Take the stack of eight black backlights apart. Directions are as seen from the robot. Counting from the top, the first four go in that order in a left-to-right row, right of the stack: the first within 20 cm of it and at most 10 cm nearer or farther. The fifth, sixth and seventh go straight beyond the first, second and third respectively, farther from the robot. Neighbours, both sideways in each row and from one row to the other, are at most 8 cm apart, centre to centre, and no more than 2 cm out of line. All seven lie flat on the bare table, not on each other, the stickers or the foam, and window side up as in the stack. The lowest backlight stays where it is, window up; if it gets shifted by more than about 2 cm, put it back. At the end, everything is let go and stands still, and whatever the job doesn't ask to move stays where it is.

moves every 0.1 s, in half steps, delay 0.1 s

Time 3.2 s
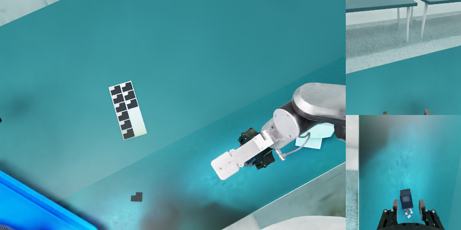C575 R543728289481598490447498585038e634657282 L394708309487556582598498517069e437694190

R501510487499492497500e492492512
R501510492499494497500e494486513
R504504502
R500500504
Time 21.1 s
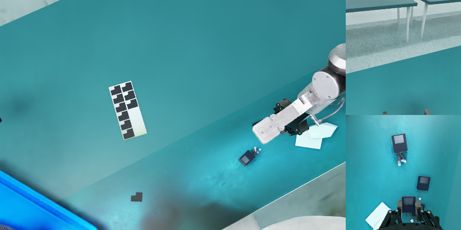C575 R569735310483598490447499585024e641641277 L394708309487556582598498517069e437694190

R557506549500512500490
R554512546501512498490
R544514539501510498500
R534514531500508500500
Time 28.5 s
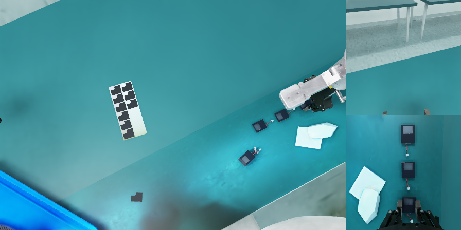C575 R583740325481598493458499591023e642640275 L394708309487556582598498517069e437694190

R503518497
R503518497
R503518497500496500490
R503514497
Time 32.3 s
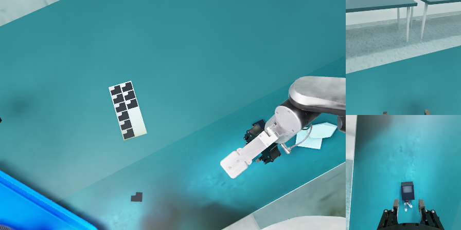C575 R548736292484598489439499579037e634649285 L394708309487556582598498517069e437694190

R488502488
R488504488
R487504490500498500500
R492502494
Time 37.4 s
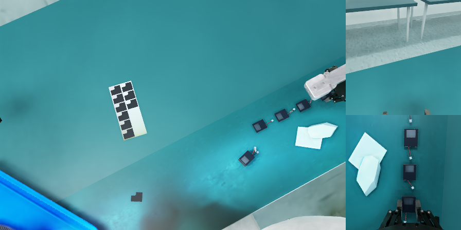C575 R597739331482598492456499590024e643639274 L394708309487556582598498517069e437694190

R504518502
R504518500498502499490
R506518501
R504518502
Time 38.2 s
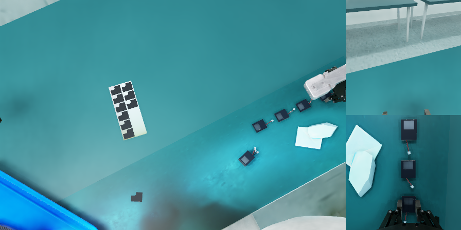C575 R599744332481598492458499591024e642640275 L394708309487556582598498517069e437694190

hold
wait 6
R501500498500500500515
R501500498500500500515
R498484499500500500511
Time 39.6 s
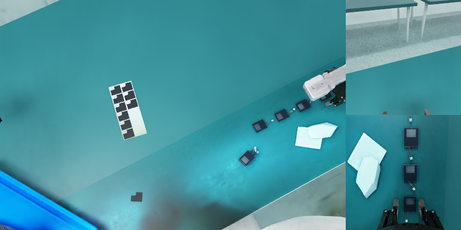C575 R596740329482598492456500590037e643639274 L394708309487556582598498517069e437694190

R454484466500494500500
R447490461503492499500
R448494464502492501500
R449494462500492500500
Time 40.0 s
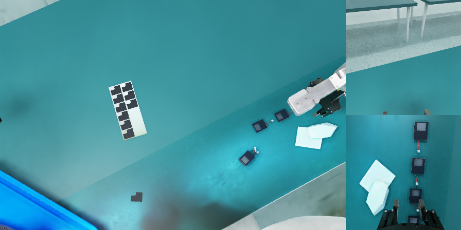C575 R586737321483598491452500588037e644638273 L394708309487556582598498517069e437694190

R444494459500492500500
R446494463501492503500
R448494464502494501500
R444496459500492500500
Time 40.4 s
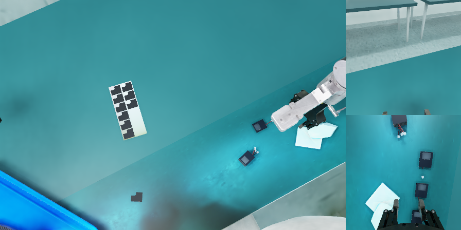C575 R576736313483598490449500586037e643639274 L394708309487556582598498517069e437694190

R445496460499492502500
R447496461502492501500
R442496459502492501500
R445496460499492502500
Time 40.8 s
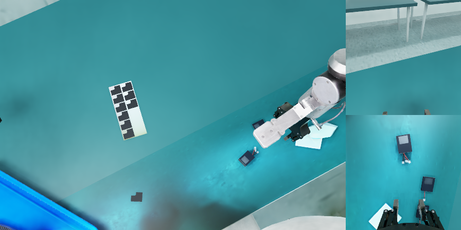C575 R565736305484598490445500583037e641642277 L394708309487556582598498517069e437694190

R448498459499492502500
R450500460500492500500
R453500464500492500500
R468500475
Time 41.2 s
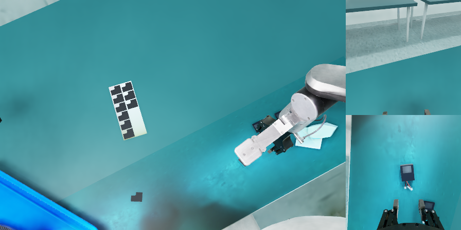C575 R555736297484598489441500581037e637646281 L394708309487556582598498517069e437694190

R474502480
R475502482502496501500
R478502481
R483504484
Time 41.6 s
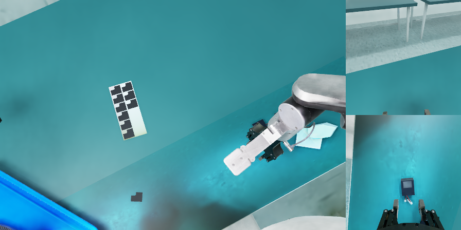C575 R550736293484598489439499579037e634649284 L394708309487556582598498517069e437694190

R486504487500496500500
R485502489
R487500490
R487500490
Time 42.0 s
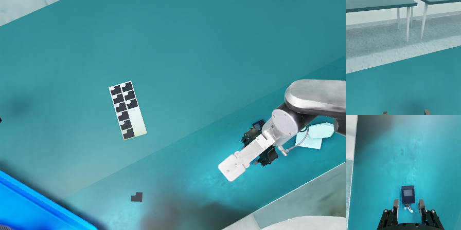C575 R547737291484598488438499579037e633650286 L394708309487556582598498517069e437694190

R489502491500498500500
R492500494
hold
hold
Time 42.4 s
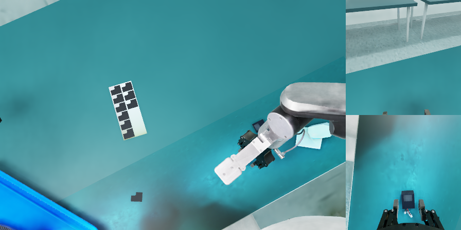C575 R546737290484598488438500578037e631651287 L394708309487556582598498517069e437694190

hold
R500506500500494500500
R500512500500490500500
R502514501500492500500
R502516501500492500500
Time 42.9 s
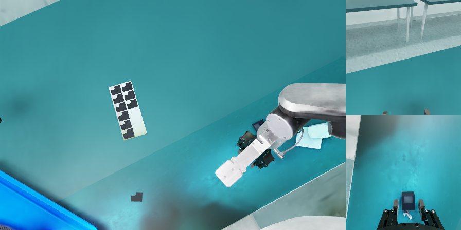C575 R545739290485598488434499575037e631652287 L394708309487556582598498517069e437694190

R502510501
R500504500
hold
hold
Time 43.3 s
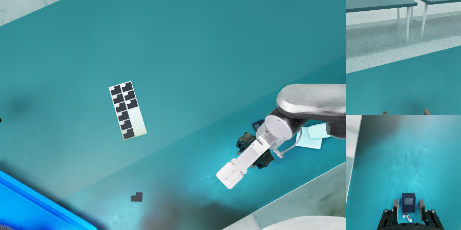C575 R545740290485598487432499573037e630652287 L394708309487556582598498517069e437694190

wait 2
R502500501500500500478
R502500501500500500478
R502500501500500500485
R502500501500500500492
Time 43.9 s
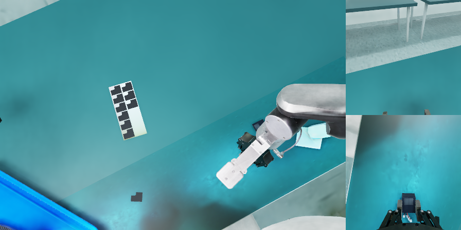C575 R545740290485598487432499573024e630652287 L394708309487556582598498517069e437694190

R500482500500500500492
R500462500500500500492
R497470503
R496488505
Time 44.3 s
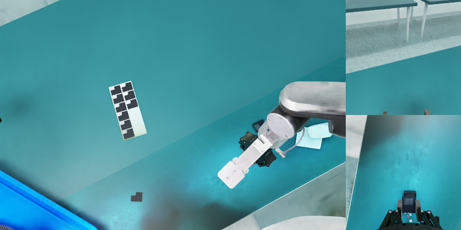C575 R546736290485598487432500573024e631651287 L394708309487556582598498517069e437694190

R497496501
R498496499
R498496499
R498496499
R497498501
hold
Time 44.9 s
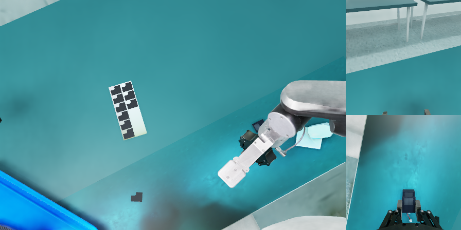C575 R546736290485598487432499573024e631650287 L394708309487556582598498517069e437694190

hold
R502500529500508500490
R509500559500516500490
R512502576502520501490
R511504577500520500490
R508502552501514498490
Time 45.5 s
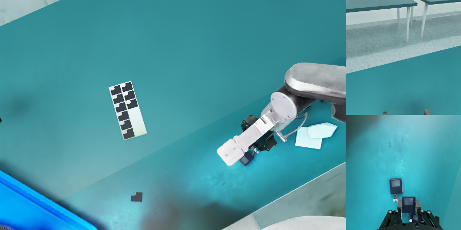C575 R548736302483598488441500581023e631650287 L394708309487556582598498517069e437694190

R507502549503512499490
R509506559500514500490
R506506551500512500490
R504508541500510500490
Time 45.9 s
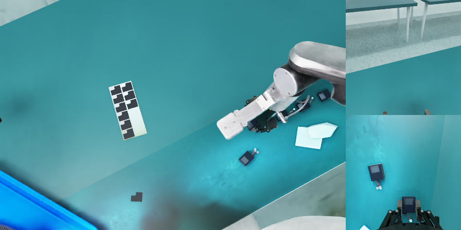C575 R549737311483598490448500585023e630650288 L394708309487556582598498517069e437694190

R503512537500510500490
R505514537502510501490
R504512530500508500490
R503508519e494492508
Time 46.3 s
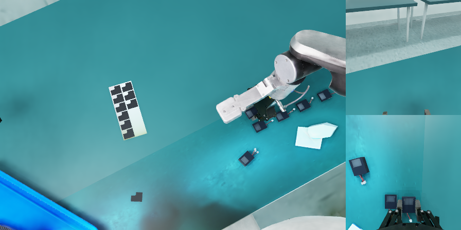C575 R550739319482598492454499589023e629651289 L394708309487556582598498517069e437694190

R500510509500504500490e495492506
R500514509
R502518505
R503518503500502500490
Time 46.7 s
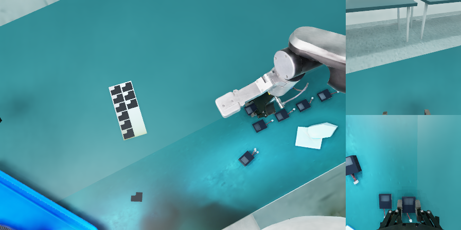C575 R550741321482598492456499590023e628651290 L394708309487556582598498517069e437694190

R503518503
R504518502498504499490
R502514501
R502508501
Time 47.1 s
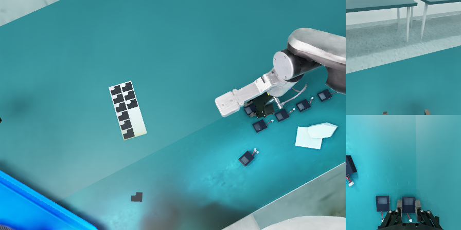C575 R550743322482598492458499591023e627652290 L394708309487556582598498517069e437694190

R501504498
R501504498
hold
hold
hold
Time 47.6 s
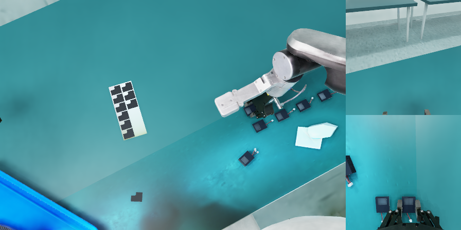C575 R550744322482598492458500591023e627652290 L394708309487556582598498517069e437694190

hold
R502500501500500500515
R502500501500500500515
R501484498500498500511
R500470496500496500500
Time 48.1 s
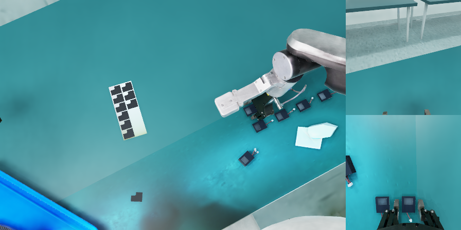C575 R550744321482598492458500591036e627652290 L394708309487556582598498517069e437694190

R494464473502490501500
R490466449502486501500
R494478460502490501500
R493488457502490501500
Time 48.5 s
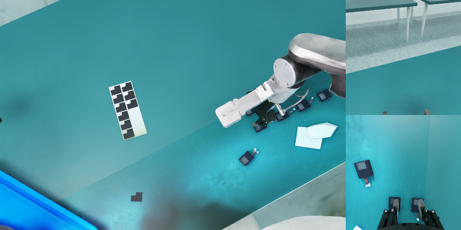C575 R549737314482598491452500587037e630650289 L394708309487556582598498517069e437694190

R492494439500488500500
R494498449500490500500
R495500456500490500500
R493502451500490500500
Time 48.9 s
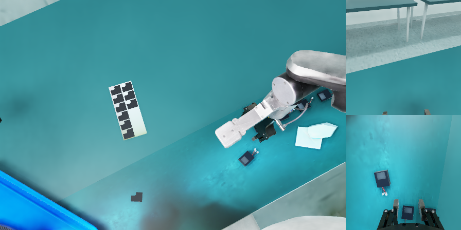C575 R547737304483598490445499584037e631649288 L394708309487556582598498517069e437694190

R494502449500490500500
R498500471500494500500
R497502477500496500500
R497504477500494500500
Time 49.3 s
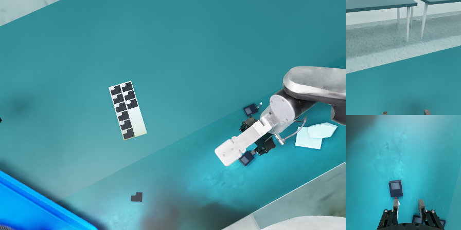C575 R546737298483598489442499581037e631649287 L394708309487556582598498517069e437694190

R497504472500494500500
R496502479
R496502480500496500500
R497502483
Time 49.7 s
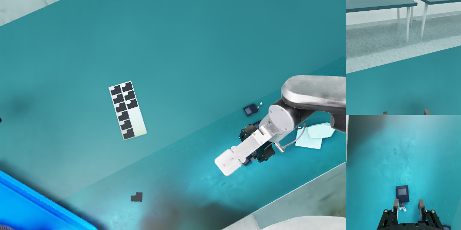C575 R546738293484598489440499580037e631650287 L394708309487556582598498517069e437694190

R497502483500494500500
R497502483
R496500485
R497500492
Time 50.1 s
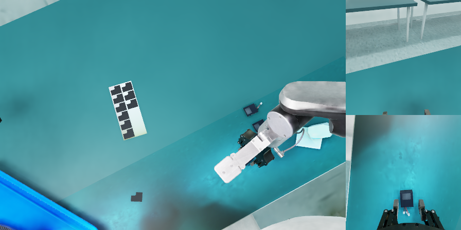C575 R546739290484598488438499578037e631650287 L394708309487556582598498517069e437694190

hold
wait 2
R501506498500494500500
R501512498500490500500
R501514498498492499500
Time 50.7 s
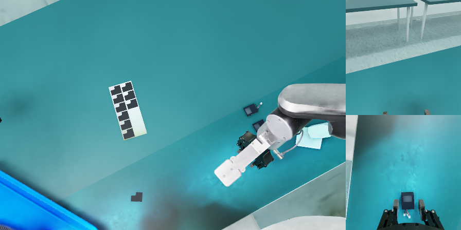C575 R545740290484598488435499576037e631651288 L394708309487556582598498517069e437694190

R502514501500492500500
R502510501
R502504501
hold
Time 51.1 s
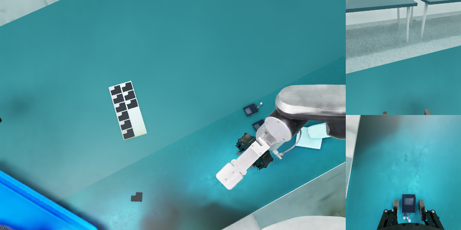C575 R545741289485598487432499573037e630651288 L394708309487556582598498517069e437694190

hold
hold
R501502503500500500478
R499500502500500500478
R500500500500500500485
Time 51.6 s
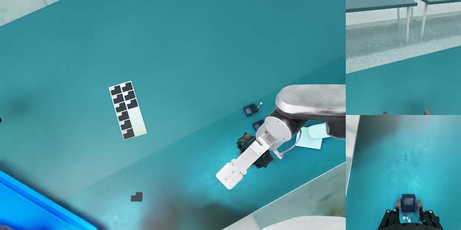C575 R545742290485598487432499573027e630651288 L394708309487556582598498517069e437694190

R500500500500500500492
R500480500500500500492
R500462500500500500492
R498470504
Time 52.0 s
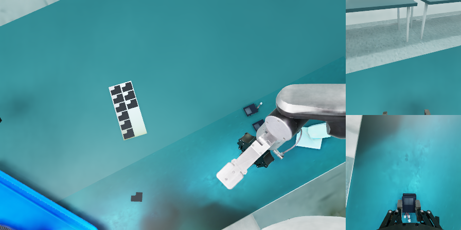C575 R546738289485598487432500573023e630651288 L394708309487556582598498517069e437694190

R498490504
hold
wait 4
R513498525500508500490
R526498553500516500490
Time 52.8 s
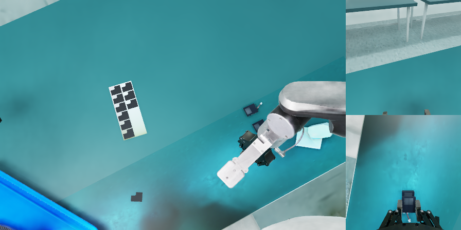C575 R546737291484598487433499574023e631649287 L394708309487556582598498517069e437694190

R535500573501518498490
R534500570500514500490
R534502570500512500490
R524502548501510498490
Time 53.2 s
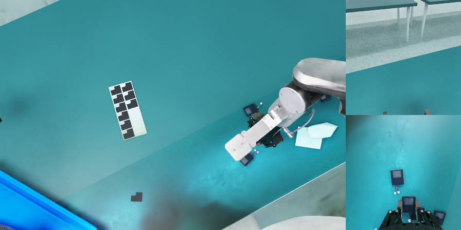C575 R552737303483598488440500580023e634647285 L394708309487556582598498517069e437694190

R523500547503510499490
R529500557500510500490
R537502569500514500490
R523502547501510498490
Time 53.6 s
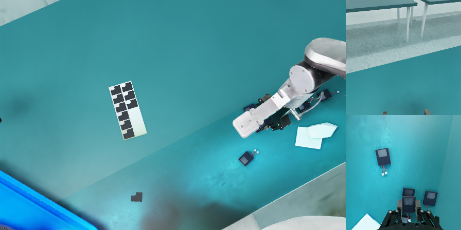C575 R558737315482598490447499585023e634646285 L394708309487556582598498517069e437694190

R521506542501508498490
R520508544500508500490
R522508545500510500490
R515508535500506500490
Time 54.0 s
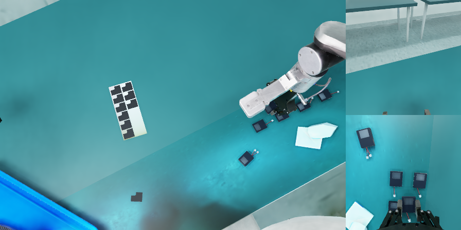C575 R562739323482598491452500588023e634646285 L394708309487556582598498517069e437694190

R512506527500506500490
R508504517
R504508511
R501514507
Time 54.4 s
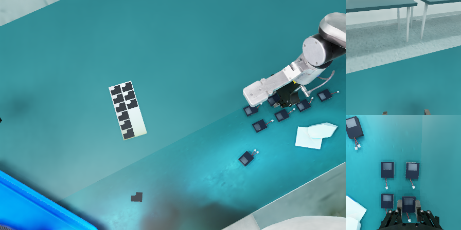C575 R564739327482598491454500589023e633647286 L394708309487556582598498517069e437694190

R502518505500504500490
R504518502
R504518502
R504518502500502500490
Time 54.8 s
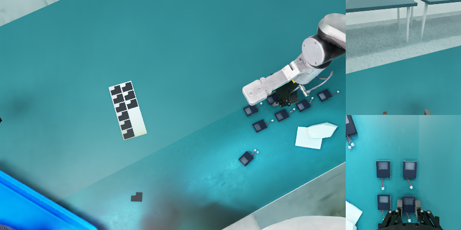C575 R564742328482598492456499590023e633648286 L394708309487556582598498517069e437694190

R502512501
R503506499
R500504500
R501504498
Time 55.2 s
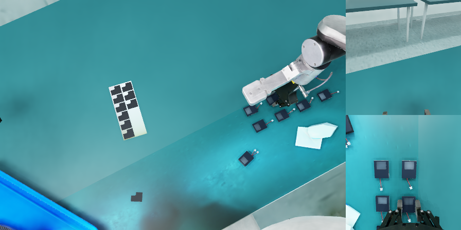C575 R565744329481598492456499590023e633648286 L394708309487556582598498517069e437694190

R501504498
hold
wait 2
R500500500500500500515
R500500500500500500515
